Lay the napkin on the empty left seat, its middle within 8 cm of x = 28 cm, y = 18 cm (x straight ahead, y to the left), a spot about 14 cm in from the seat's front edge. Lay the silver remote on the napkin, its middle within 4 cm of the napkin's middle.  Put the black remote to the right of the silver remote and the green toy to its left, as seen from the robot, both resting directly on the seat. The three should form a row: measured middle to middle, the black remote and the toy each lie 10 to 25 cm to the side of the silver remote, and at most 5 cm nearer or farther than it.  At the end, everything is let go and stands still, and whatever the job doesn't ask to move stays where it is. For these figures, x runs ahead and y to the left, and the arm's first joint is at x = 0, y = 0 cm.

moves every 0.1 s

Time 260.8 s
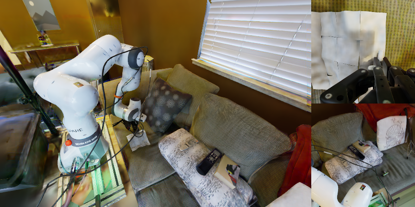C536 R453715433490599496451498587009e459544417

R488515517498503501491
R489512515497503501491
R489509513497502500491
R489507512497502500491
R489505510498502500491
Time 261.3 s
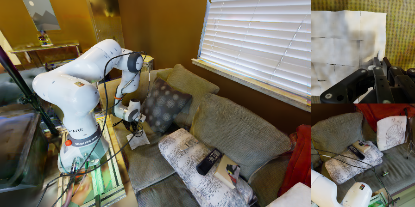C536 R451720438490599496451498587009e457550418

R490504509498502500491
R491503507497502501491
R491503507497502501491
R492501506497502501491
R492499505498502501491
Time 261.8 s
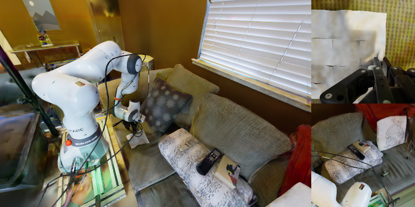C536 R450723441490599496451498587009e456552419

R492497503498502501491
R493496502497502500491
R493495502497502500491
R493495502497502500491
R494495501
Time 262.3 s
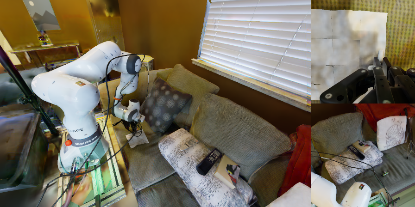C536 R449723441490599495452499588009e455553420

R496494500
R499494499
R502494499
R503495498
R502496498
